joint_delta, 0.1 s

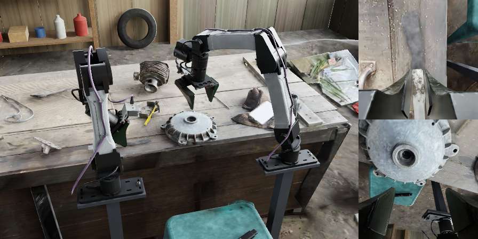R joints 41 111 99 -69 5 20, 281 -68 138, 17 3 -99, 35 -93 3, 87. L joints 4 99 49 -45 43 97, 254 236 21, -2 -69 -72, -100 2 1, 20. Camera -842 307 812, 82 -21 -54, -25 -97 1

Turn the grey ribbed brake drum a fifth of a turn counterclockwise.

R498492500514506512501 L502504503488524508480
